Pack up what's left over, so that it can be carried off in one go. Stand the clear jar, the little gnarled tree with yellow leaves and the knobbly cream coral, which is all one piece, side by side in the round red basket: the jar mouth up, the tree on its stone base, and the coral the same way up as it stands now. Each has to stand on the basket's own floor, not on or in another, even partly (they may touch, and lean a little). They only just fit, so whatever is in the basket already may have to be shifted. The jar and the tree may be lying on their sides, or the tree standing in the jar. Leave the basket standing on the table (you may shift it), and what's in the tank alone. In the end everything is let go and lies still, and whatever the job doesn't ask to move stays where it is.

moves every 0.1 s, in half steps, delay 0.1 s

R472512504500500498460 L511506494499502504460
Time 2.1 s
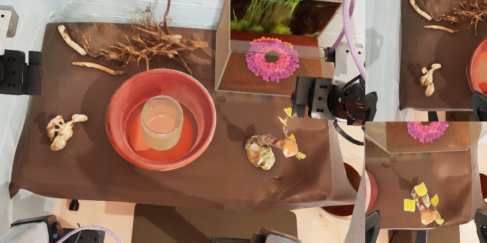C569 R573647321504590544599502487090 L432642325500586551600502496090

R444524506500498498460 L523512489497506508460
R450522505500500498465 L521512489497506506473
R450518505501502496485 L514532484493504509493
R451516509505506491492 L506550483490500514500
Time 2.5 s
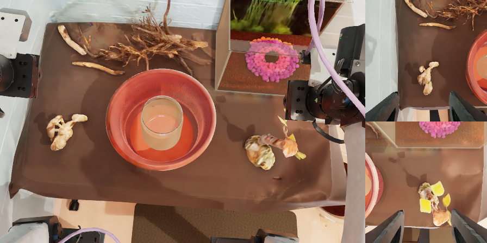C569 R565652322503591541600501491041 L436644324500587550600505491046

R435526511505502491500 L509566481484502516500
R431532509503504492500 L507572481484502518500
R437530513503508492500 L502576482485502520500
R443528514503508492500 L499574480484502518500
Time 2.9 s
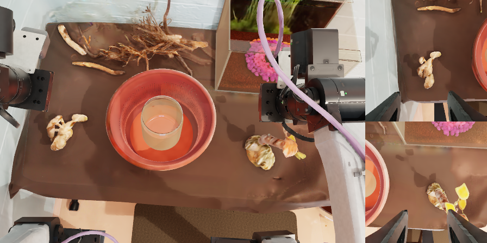C569 R553657323505591540600497495037 L438655321495591541599511487044

R441532514501508492500 L499572480483502521500
R440540516499508492500 L499570480483502521500
R447536513499508494500 L499562480484502518500
R445536511499508494500 L497568478480502519500
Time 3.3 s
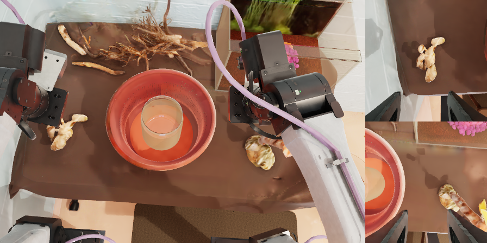C569 R541662324507592540600493497037 L439667317488594532597518482044

R443536512499508494500 L497572476478502519500
R455530510499506494500 L497560480480502517500
R453532508499506494500 L497562478480502517500
R450530507499506492500 L495562478482502517500
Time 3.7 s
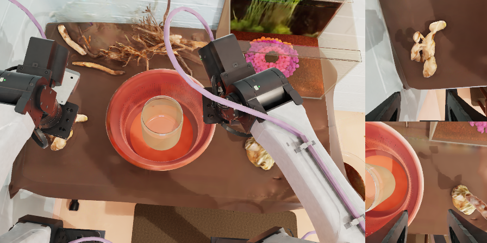C569 R532667325509592538600491497037 L440677315482596523594523476044

R438532504499504492500 L495570476480502517500
R436532507499504492500 L493570477480502515500
R443520510501506494500 L490560483486502514500
R449510511503506495500 L488552487489500512500
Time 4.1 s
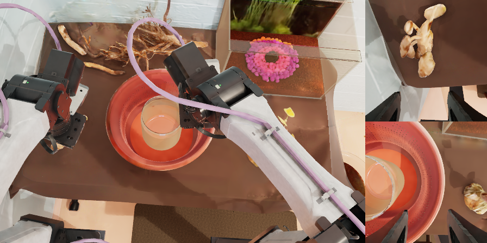C569 R522675325512593534599487499037 L440687312477596515592527472044

R467500511506506497500 L490536489493500509500
R473502508506504497500 L491530493495500507500
R477502507504504497500 L491526491495500507500
R475502507 L490524489493500507500
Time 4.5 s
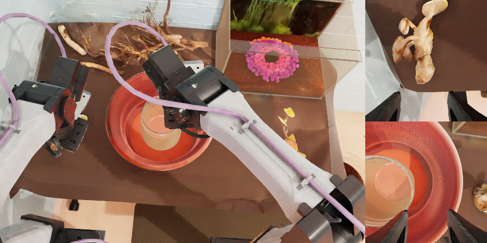C569 R515677325513593534599487499037 L439693312474596514591528471044

R477504509 L488524487493500505500
R481504509503502495500 L488522489493500505500
R483502508503502495500 L488522487493500505500
R487500508 L490518487493502505500
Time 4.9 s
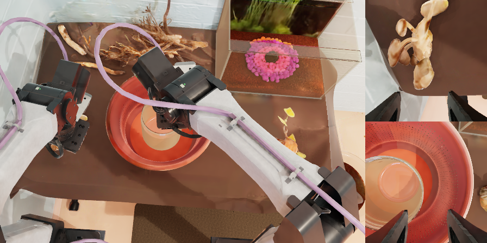C569 R512679325513593533599486499037 L439695312474596513591529471044

R491502507 L490514487493500505500
R493506509 L490508485493500505500
R493508509 L490506485493500505500
R495506507 L490506483491500505500
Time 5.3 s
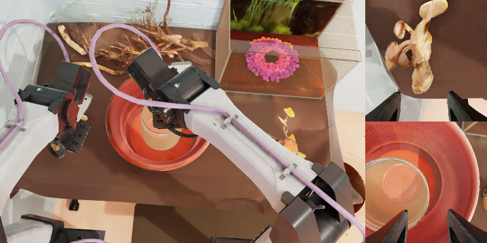C569 R510680326513593533599486498037 L439697313474596514591529471044

R499504504 L490506483491500505500
L490506483493500505500
R500502500501502494500 L492504485492500503500
R502502500501502494500 L494502489
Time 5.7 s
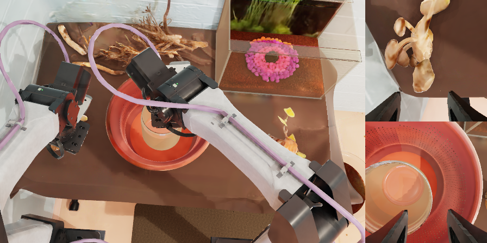C569 R510680327513593534599487498037 L438697312473595512591530470044

L497500494
hold
R502496500
R502496500
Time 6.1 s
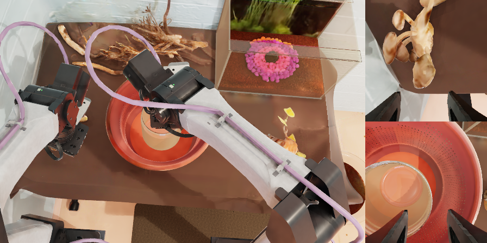C569 R510681327515593534599485497037 L438697310472595510590530469044

hold
hold
hold
hold
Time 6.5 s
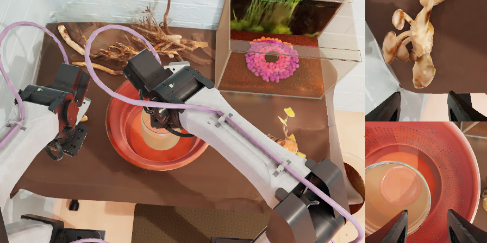C569 R510680327516593534599484497037 L438697310472595510590530469044

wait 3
R503522510500498500500 L493524507
R507544519500496502500 L483550510
R509558523 L481562509
R511566521 L485560510
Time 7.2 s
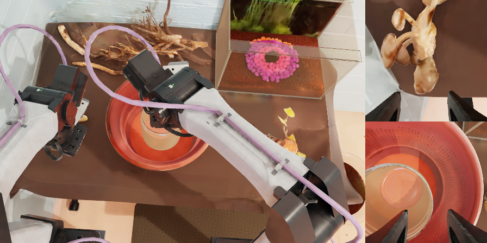C569 R510683328516592535599484498037 L436701310471596508591530470044

R505552520 L494540517506504501500
R500538516 L497530521508502501500
R499526510 L498520514508502499500
R501522506 L497514510
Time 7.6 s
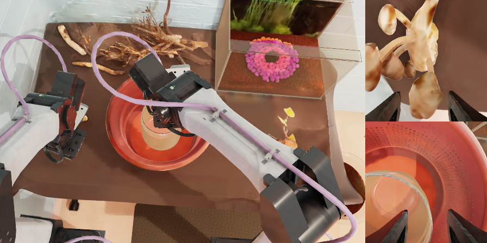C569 R511689330516592535599484498037 L434708311471595508590530469044

R502520502 L499508506
R504518497 L501506504
R503516495 L500506502
R505516495 L500506500
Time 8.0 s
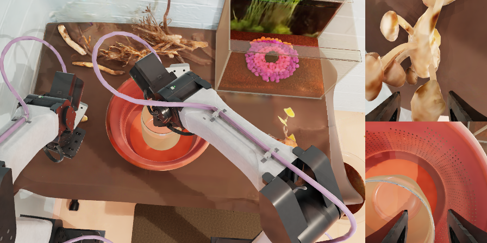C569 R511690331515592536599484498037 L434709312472595510590530470044

R503512495 L500504500
R500508498 L502502500
R498502498498500502464 L502500500500500500460
R498500498498500500464 L502500498500500500460
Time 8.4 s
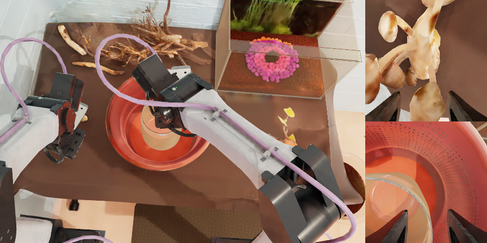C569 R512692331515593535599485499026 L434710312472595510590530470033

R500500498500500500485 L502498500500500500478
L502498500500500500482
R500480498 L500480500500500500482
R500462498 L500460500500500500482
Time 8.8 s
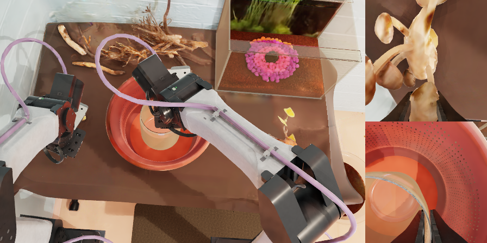C569 R511692331514593535599485499005 L434710312472595510590530469019

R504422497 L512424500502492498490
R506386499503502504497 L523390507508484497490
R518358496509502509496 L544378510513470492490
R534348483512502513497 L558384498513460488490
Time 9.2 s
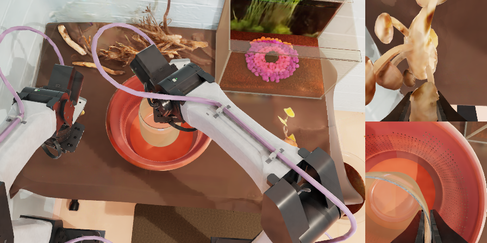C569 R511683332514593535599485499005 L435700313472595511591530473019

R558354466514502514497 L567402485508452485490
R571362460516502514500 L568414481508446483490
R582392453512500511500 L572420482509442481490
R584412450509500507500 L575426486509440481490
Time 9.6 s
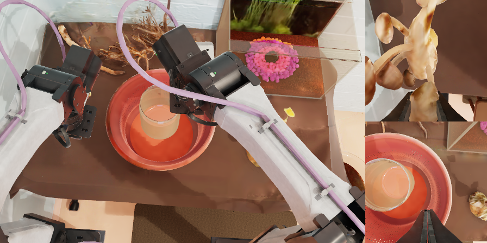C569 R519663329508591541600493496000 L447685314476596513596525492019

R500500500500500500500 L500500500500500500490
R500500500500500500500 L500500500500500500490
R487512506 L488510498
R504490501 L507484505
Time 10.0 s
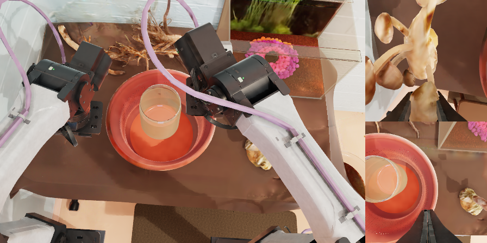C569 R524660327508591541600493496000 L451683313478597512598522501019

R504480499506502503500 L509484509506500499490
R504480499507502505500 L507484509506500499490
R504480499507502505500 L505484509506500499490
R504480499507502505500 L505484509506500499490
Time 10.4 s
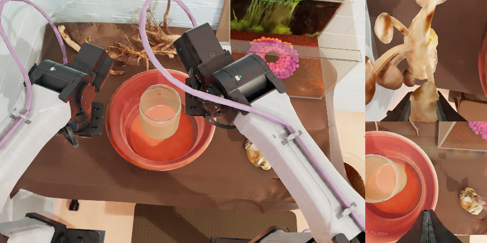C569 R524661327509591540600493495000 L451683313478597512598522500019

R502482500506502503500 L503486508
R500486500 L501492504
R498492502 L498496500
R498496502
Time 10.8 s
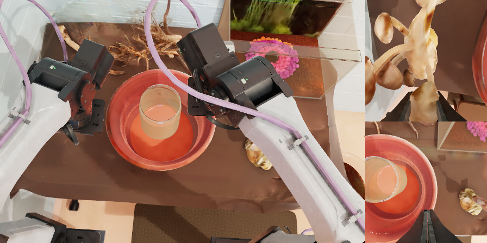C569 R524659327508590542600494495000 L452681314479597514598521500019

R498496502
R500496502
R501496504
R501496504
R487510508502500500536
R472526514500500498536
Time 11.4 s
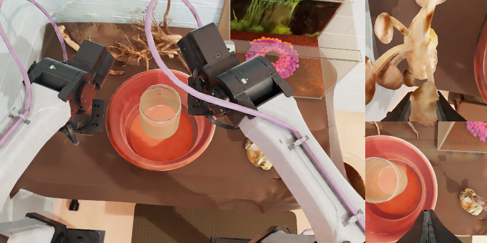C569 R524658327507590542600495494006 L451681314479597514598522501019

R460546520497500492524
R452568521492498489500
R453576523490500487500
R457568522492500489500
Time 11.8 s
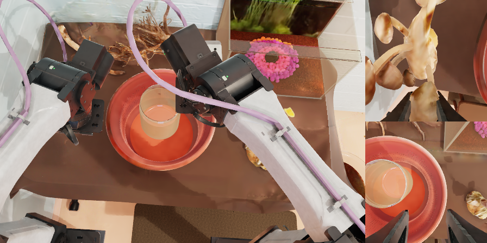C569 R518663329508590542600493495036 L451681314479597514598521501019

R472550514495502491500
R475542511495500493500
R477536511497500492500
R477534511497500492500
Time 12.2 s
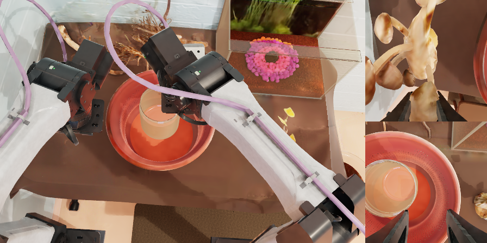C569 R514669331511591540599491495036 L451681314479597514598521501019

R479534511497500492500
R483532508497500492500
R487530508497500492500
R489528508497498494500
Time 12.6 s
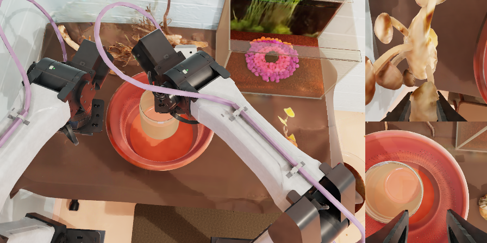C569 R511672332512591539599489495036 L451681314479597514598521501019

R491528507497498494500
R493530507497498494500
R495534507495498493500
R498534502495498493500
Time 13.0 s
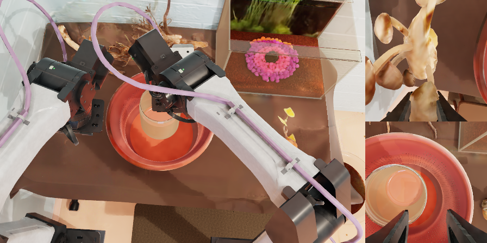C569 R509674334511591540599490495036 L451681314479597514598521501019

R500530500495498493500
R502526498495498493500
R503526495495498493500
R503526495493498491500
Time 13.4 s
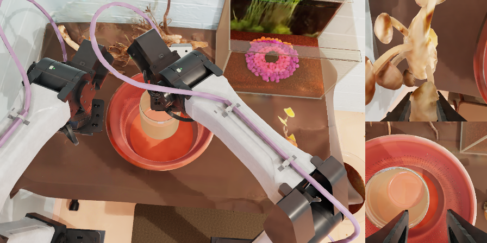C569 R509674334511591540599490495036 L451681314479597514598521501019

R503526495493498491500
R503526495493498491500
R503518494495498493500
R505510493
R503504494
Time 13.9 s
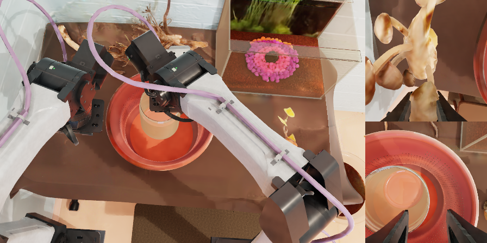C569 R509677334514591538599487495036 L451681314479597514598521501019

R503502495
hold
hold
R502516502
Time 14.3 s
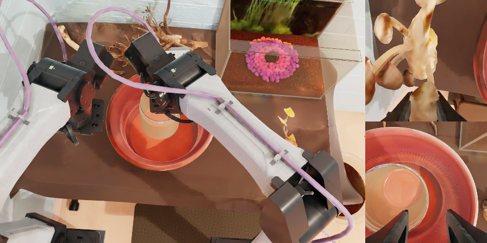C569 R509678334514592538599486496036 L451681314479597514598521501019

R503534506496498499500
R502546512494498499500
R499550520496498499500
R497550525
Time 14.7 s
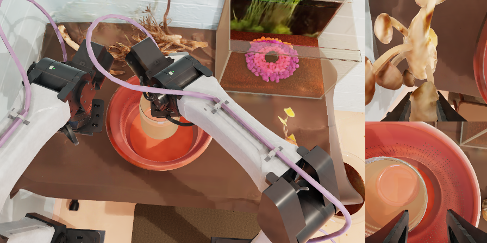C569 R510682333517592535599483498036 L451681314479597514598521501019

R502548526
R500536526503500506500
R498526527503500508500
R495516521503500508500
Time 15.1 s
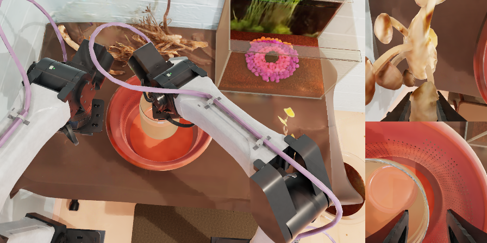C569 R511690335518592534598481499036 L451681314479597514598521501019

R494512517503500508500
R493510511501500506500
R495508509501502506500
R495506509499502506500
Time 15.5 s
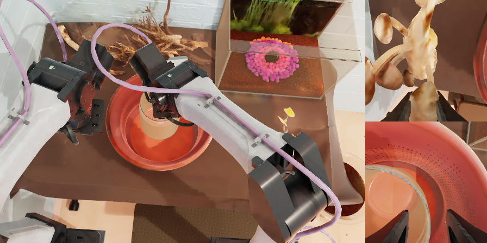C569 R511691336517592535598482499036 L451681314479597514598521501019

R495504509499502506500
R497504506499502506500
R495504507499502506500
R495502507501502506465
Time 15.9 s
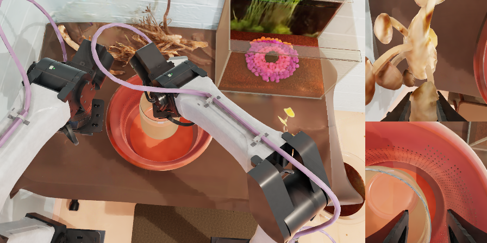C569 R511692337517592535598482499036 L451681314479597514598521501019

R495500505501500504465
R496498503501500504485
hold
R498490500
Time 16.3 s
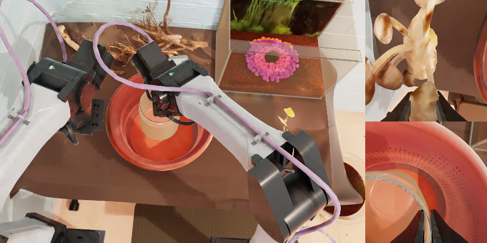C569 R511692337516593534599484499005 L451681314479597514598521501019

R498480500
R500462498
R501442496503500506496
R508420483504498514496
R518406467507496519496
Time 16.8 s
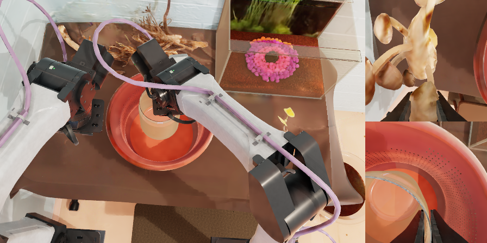C569 R510690337515593534599484499005 L451681314479597514598521501019

R520410467507496519496
R525410458509494521496
R530422452507492519496
R537426443505490520496
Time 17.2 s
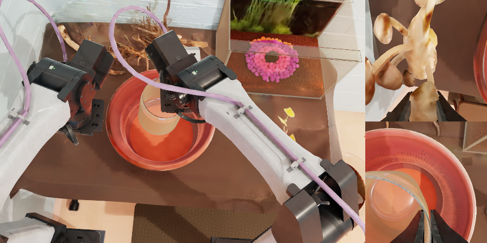C569 R513677334505592538600495499005 L451681314479597514598521501019

R526436454504492516496
R527430460508492513496 L508490503502496498490
R531432459507494509496 L515478504504492497490
R537426459509496509496 L519470506503488495490
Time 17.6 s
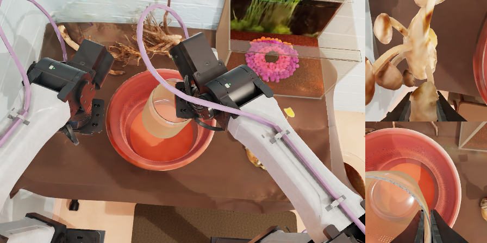C569 R517668328496591541600503501005 L452680315479597515598521501019

R553410457513498506496 L523454507505476493490
R561398455516500502496 L525442507505464489490
R571404458513502494496 L539448505502456488490
R575416458513502488496 L548462500498450488490
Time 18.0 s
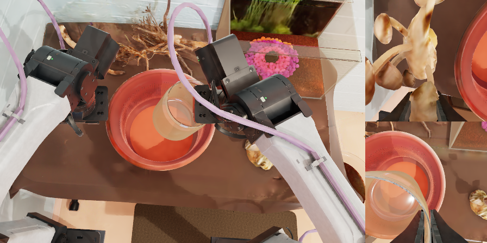C569 R525658323495589545600506501005 L456671318482596521598516512019

R562446465506502485496 L539488491493460491490
R562476465500502482496 L550510485489460493490
R562492465495502480496 L562520482489456493490
R558496468498502482496 L565520485491460493490
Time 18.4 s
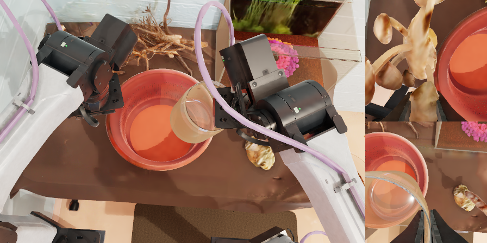C569 R534652319500589545600501499005 L465667318483597519595511529019

R554502466496500482496 L569528487491460493490
R550512465494498485496 L569532487489458495490
R546514470494500485496 L567534487487462496490
R544516470494500485496 L573542486486460498490
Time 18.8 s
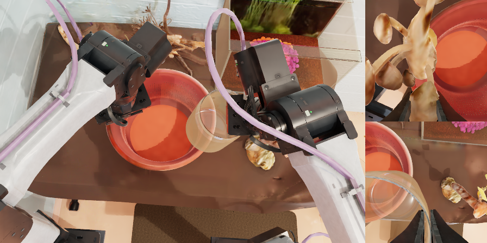C569 R541654316507591541600494498005 L477669317484598515590508543019

R541514472494498487496 L571544484486458498490
R535510475496498488496 L556538484488464500490
R535508475497498490496 L558542480486464500490
R533506475497498490496 L560546482484460500490
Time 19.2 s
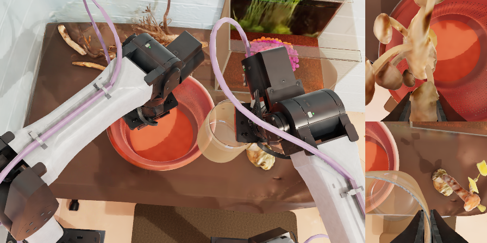C569 R545658313511593536599489498005 L489675317484598509583508555019

R533506473497498492496 L566552483480454501490
R531504474499498492496 L564560479476452501490
R523498477501498494496 L547558477472448504490
R516494482 L533552475472446504490
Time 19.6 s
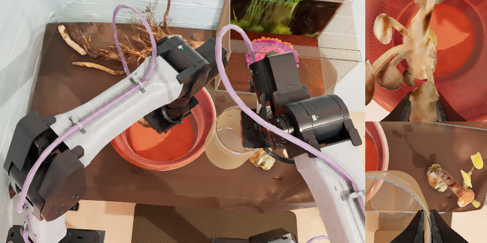C569 R549660311513593533599486498005 L501681317486599500572510569019

R511490488 L517544476471446506490
R509492489 L505542475467446509490
R509492489 L489542477465446511490
R509492489 L479544479467450511490
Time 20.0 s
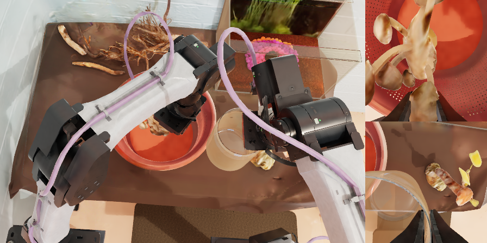C569 R550660310514593534599486498005 L507687316488599489555516582019

R509492491 L475536477471462510490
R507496493 L478532475475474509490
R503500495 L482536470479484511490
L482542470479488511490
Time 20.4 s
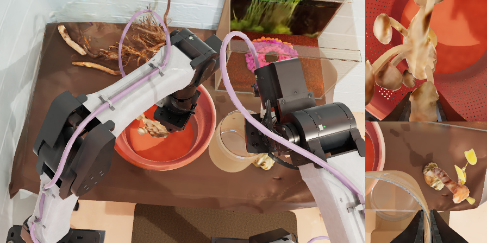C569 R551659309515593535599485498005 L506689318491598481541521589019

L480540472481490511490
L485540476483492510490
L485540480483494508490
L485540480483494508490
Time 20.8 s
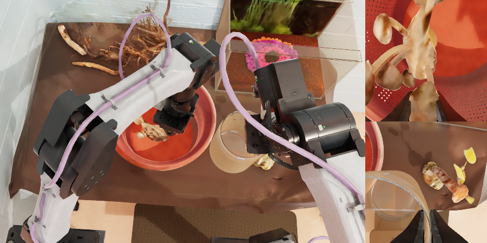C569 R551659309515593535599484498005 L506692317491597479539522589019

L483536478483494510490
L483530478485494510490
L483526478485494510490
L481526478485494510490
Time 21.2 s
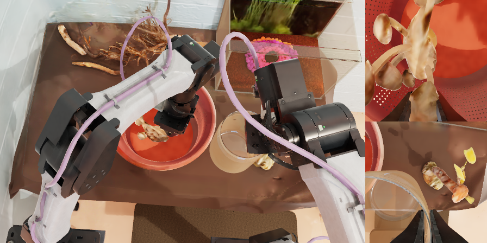C569 R551659309515593535599484498005 L506693317491597479539523589019

L481524478485494510490
L481524476483494510490
L483520480485496508490
L486512484489496506490
